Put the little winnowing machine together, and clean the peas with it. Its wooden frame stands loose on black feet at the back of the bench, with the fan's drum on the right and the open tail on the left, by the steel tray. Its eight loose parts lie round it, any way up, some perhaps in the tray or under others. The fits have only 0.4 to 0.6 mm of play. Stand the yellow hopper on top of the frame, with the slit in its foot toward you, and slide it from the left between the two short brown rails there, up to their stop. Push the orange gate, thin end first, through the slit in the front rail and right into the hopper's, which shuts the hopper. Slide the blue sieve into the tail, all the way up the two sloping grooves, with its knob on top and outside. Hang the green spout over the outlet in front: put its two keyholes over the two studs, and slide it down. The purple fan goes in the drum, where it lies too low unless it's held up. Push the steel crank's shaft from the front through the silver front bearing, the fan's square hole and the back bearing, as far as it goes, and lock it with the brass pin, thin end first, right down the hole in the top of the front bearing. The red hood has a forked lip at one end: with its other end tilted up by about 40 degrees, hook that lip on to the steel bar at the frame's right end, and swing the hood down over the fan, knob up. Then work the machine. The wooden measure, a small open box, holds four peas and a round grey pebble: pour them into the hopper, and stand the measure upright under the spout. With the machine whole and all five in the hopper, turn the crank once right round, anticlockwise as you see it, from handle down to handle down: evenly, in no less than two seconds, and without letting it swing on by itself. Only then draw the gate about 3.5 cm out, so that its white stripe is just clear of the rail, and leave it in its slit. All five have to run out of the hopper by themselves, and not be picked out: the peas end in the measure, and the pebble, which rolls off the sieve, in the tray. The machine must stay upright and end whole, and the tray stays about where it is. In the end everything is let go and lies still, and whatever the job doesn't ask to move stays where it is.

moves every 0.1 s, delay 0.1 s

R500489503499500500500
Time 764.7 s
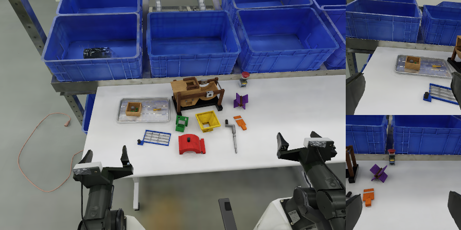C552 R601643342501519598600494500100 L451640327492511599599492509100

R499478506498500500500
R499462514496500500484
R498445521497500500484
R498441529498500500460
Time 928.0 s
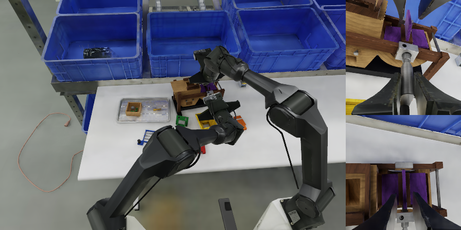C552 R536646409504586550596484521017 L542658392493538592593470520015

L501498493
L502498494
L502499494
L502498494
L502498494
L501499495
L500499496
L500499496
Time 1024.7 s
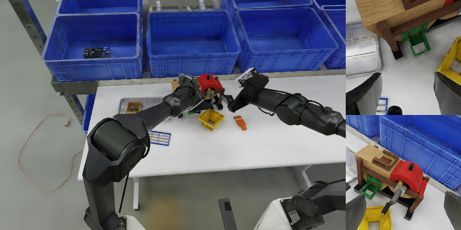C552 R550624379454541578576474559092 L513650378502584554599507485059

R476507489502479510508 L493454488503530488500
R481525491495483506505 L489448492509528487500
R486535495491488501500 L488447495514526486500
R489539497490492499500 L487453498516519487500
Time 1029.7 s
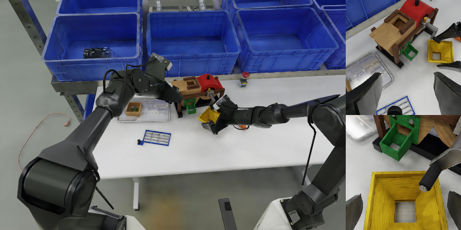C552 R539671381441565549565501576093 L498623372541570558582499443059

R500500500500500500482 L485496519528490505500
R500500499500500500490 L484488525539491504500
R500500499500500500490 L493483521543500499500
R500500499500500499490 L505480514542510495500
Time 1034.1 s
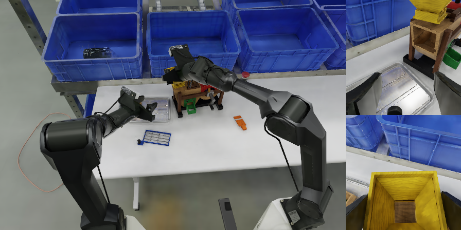C552 R504633407471565570593500538082 L478652387554534577582499443060

R501498500
hold
hold
hold
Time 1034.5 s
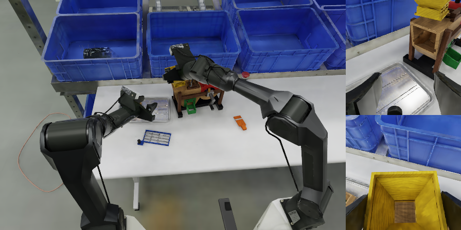C552 R505632407471565571593500537082 L478652387554534577582499443060

hold
hold
hold
hold
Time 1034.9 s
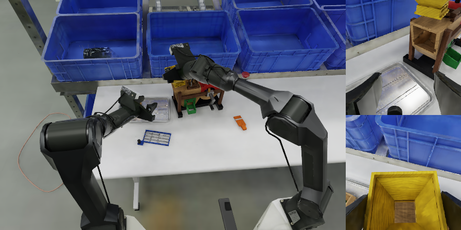C552 R505632407471564571593500537082 L478652387554534577582499443060

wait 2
R500503500
R500505499500500502490
R500508499
R500509500
R500506501
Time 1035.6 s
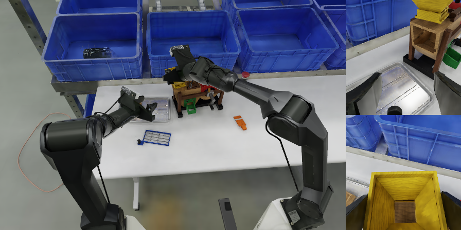C552 R505634407471565570593501537082 L478652387554534577582499443060

R500504501
R500502501
R500500501
hold
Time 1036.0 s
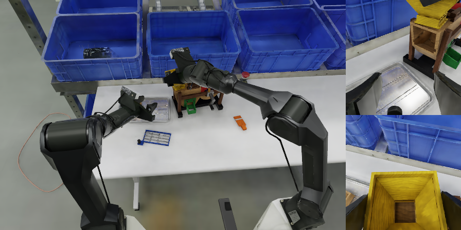C552 R505636407471565570593501537082 L478652387554534577582499443060

hold
hold
hold
hold
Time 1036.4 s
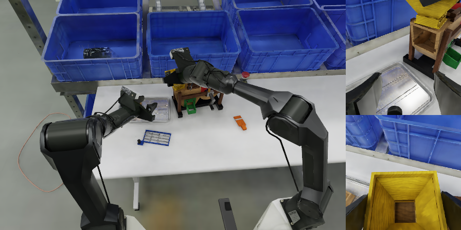C552 R505636407471564571593501537082 L478652387554534577582499443060

hold
hold
R502501501
hold
hold
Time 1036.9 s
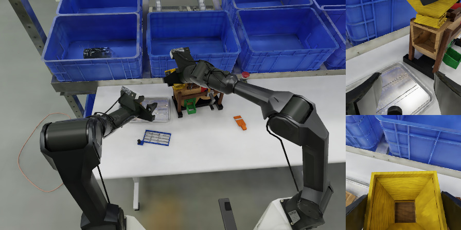C552 R505636407470564571593502538082 L478652387554534577582499443060

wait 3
R500502500
R499504500
R500504500
R500504501
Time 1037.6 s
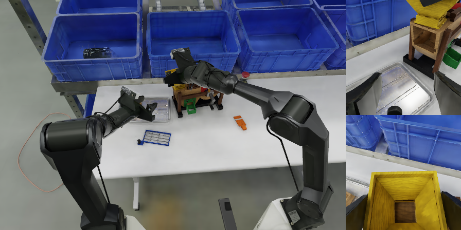C552 R505636407470564571593502537082 L478652387554534577582499443060

R500503500
R500503500
R500503500
R500503500
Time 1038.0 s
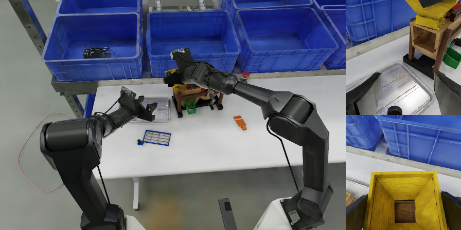C552 R505636407470564571593502537082 L478652387554534577582499443060

R500503500
R500503500
R500503500
R500502500
R500502500
R500502500
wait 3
R501502500
R503502501
R504502501
R505502501
R506502502
R508502502
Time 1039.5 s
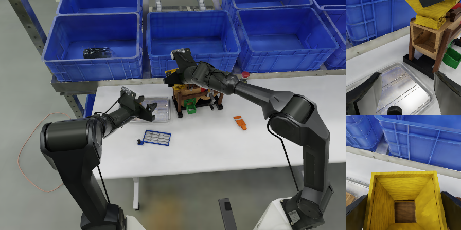C552 R505636407469563571593502538082 L478652387554534577582499443060

R509502502
R509502502
R507502501
R505502500
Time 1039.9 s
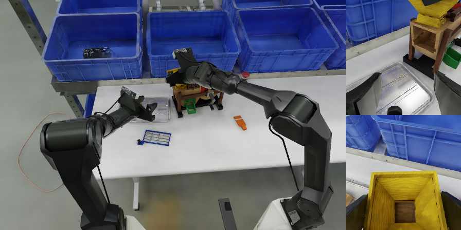C552 R507636408469563572593502538082 L478652387554534577582499443060

R503502500
R503502500
R503502500
R503502500
R502502500
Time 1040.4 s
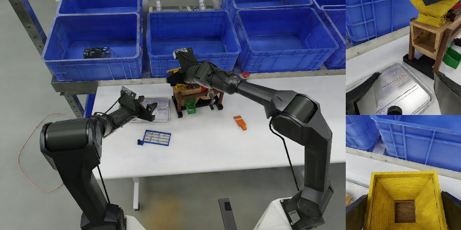C552 R507636408470563571593502538082 L478652387554534577582499443060

R502501499
R501501499
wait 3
R501501499
R501501497
R501501496
R501501496
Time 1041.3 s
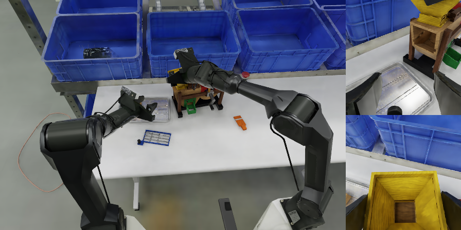C552 R508636408470563571593502538082 L478652387554534577582499443060

R500501496
R500501497
R500501498
R500501499
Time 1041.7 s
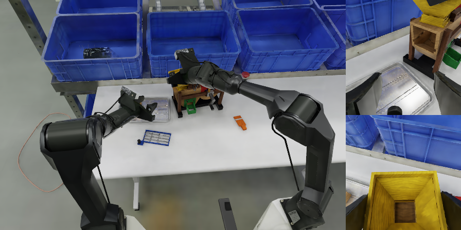C552 R508636407470564571593502538082 L478652387554534577582499443060

hold
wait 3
R500501499
R501501500
R502501500500501499490
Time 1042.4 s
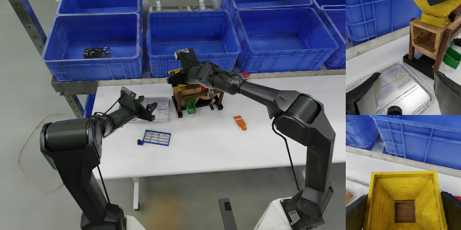C552 R508636407470563571593502537082 L478652387554534577582499443060

R504501501
R503501501
R503501500
R503501500
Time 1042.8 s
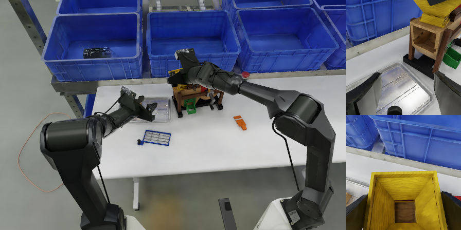C552 R508636407470563571593503537082 L478652387554534577582499443060

R503501501
R503501500
R503501500
R503501500
R502501500
R502501500
R502501500
R502501500
R502501500
R502501500
R502501500
R502500501
R501500502
R501500503500503499490
R501499503500505500490
R502499504499506500490
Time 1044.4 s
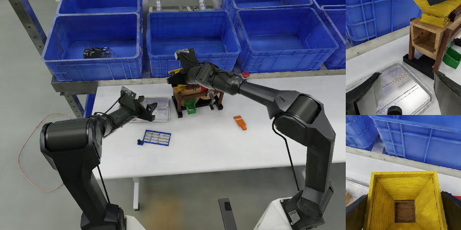C552 R508636407471563572593502537082 L478652387554534577582499443060

R504499505499508501490
R506499506499508501490
R508499507500508501490
R507499506500506500490
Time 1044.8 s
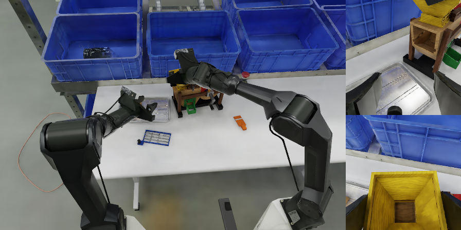C552 R509636407474564573595503531082 L478652387554534577582499443060

R506499505500504499490
R506499505500503499490
R505499505
R505499505
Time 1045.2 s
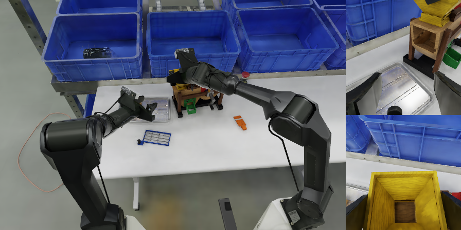C552 R509636407476564573596503529082 L478652387554534577582499443060

R505499505
R502499504
R498499502
R496499501
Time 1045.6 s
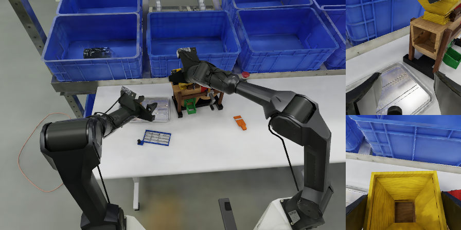C552 R512636408480565573597501526082 L478652387554534577582499443060

R496499501
R495499501
R496499501
R496499501
R496499500
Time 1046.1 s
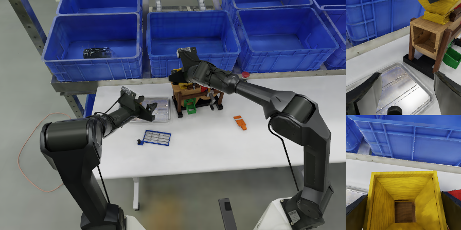C552 R512636408480565574597501525082 L478652387554534577582499443060

R496499500
R496499500
R502499502501501500490
R507499504501503499490
R509499504501503499490
R511499504
R513499505
R514500505
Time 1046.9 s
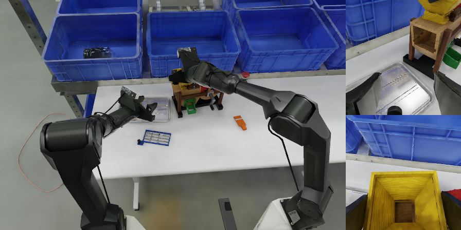C552 R512636409481565574597501525082 L478652387554534577582499443060

R516500506
R518500506
R518500506501502498490
R517500506500503498490
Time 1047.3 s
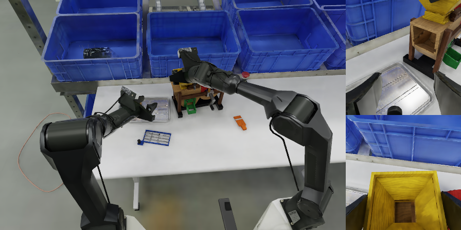C552 R513636409480564574597501525082 L478652387554534577582499443060

R515500506500503498490
R514500506500503498490
R514500505500503498490
R514500505500503498490
R513500505500502498490
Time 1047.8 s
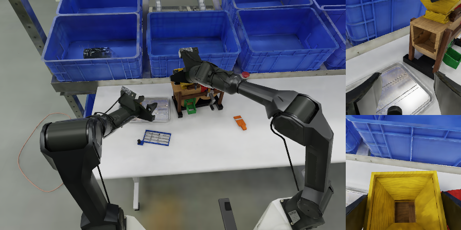C552 R514636409480564574597501525082 L478652387554534577582499443060

R511500504
R509500504
R507500503
R506500502
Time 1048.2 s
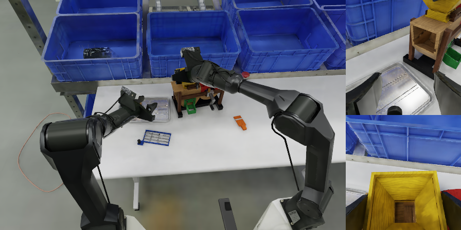C552 R515636409481564574597501524082 L478652387554534577582499443060

R505500502
R504500502
R503500502
R503500501
R502500501
R502500501
R502500501
R502500501
R502500501
R502500501
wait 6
R502500501
R503500501
R506500502
R509500502
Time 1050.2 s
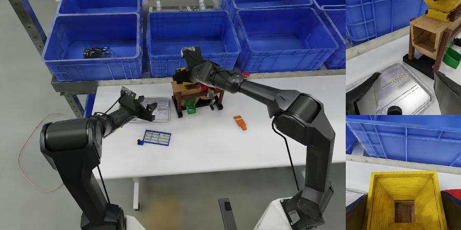C552 R516636410481564574597500524082 L478652387554534577582499443060

R511500503
R511500503
R507500502
R504500501
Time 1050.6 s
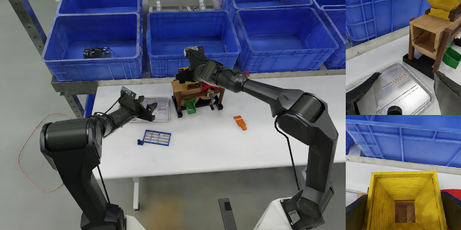C552 R518636410481564574597500524082 L478652387554534577582499443060

R503500501
R503500501
R503500501
R503501501
R503500501
R503500501
R503500501
R503500501
R503500501
R503500501
R503500501
R500500499500500501490
R496499498500499502490
R496499498500499502519
R497499498500500502519
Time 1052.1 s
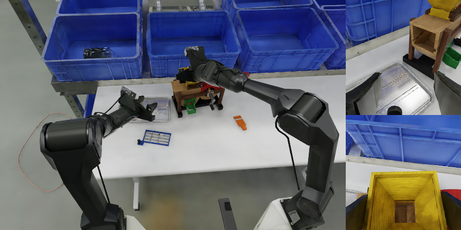C552 R519636411481564574597501524084 L478652387554534577582499443060

R496500497500500502513
R491500494499499503500
R490500493499499503500
R490500493499499503500
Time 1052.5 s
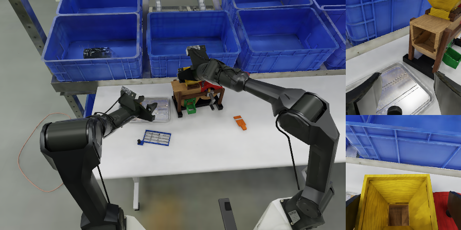C552 R521636412482564575597499524099 L478652387554534577582499443060

R490500494499499503500
R495494487
R499488481499500500500
R500483475499499500500
R500479471
R497483472500492502483
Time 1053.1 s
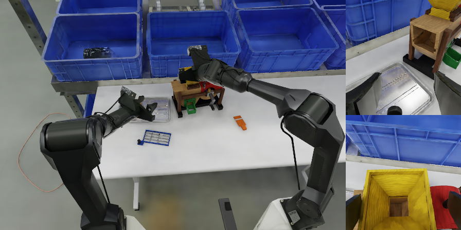C552 R522633408483565574597499523099 L478652387554534577582499443060

R494489473500486505483
R499495473501482507460
R508498473502482509469
R519496473505485511468
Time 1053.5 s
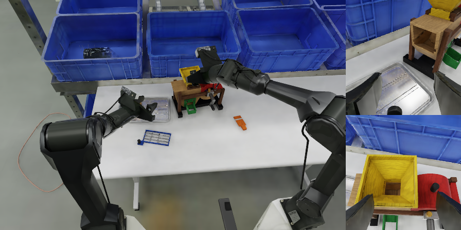C552 R528631400476565572595500531064 L478652387554534577582499443060

R524494473507488512483
R528493474510491513492
R530493475512493514500
R533493476515497514500
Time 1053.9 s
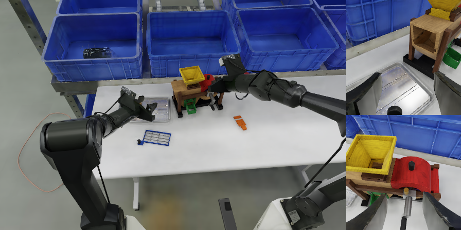C552 R544631391466560573592504539041 L478652387554534577582499443060

R536492478517500513500
R540494478519504511500
R543497477520506510500
R539507479515509507500
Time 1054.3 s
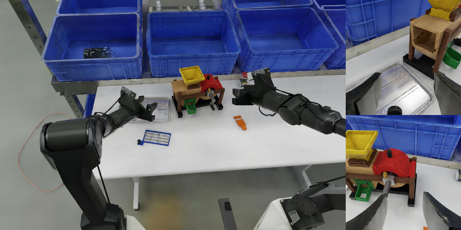C552 R562632381464546581592504539041 L478652387554534577582499443060

R535515482511510506500
R524528490503508502500
R517539496496506502500
R507551502489504499500
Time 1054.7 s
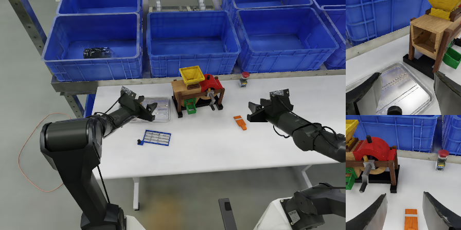C552 R575640372472541587595501531041 L478652387554534577582499443060

R502562505484503498500
R498565507483503498500
R499563507483503498500
R498553507486503499500
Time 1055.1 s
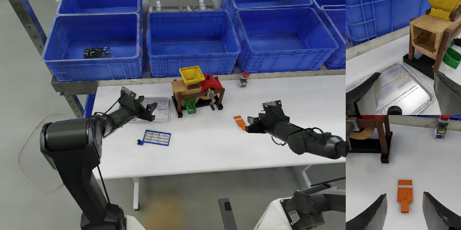C552 R578659370477558578596500529041 L478652387554534577582499443060

R498545507488503499500
R496533508492502500500
R496525509495502500500
R495514510499503502500
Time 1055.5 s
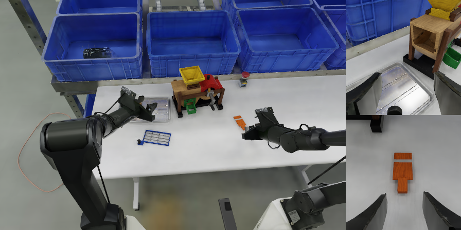C552 R579672369480571568596500528041 L478652387554534577582499443060

R494508510501502502500
R494504510502503503500
R494503509502502503500
R494503509502502503500
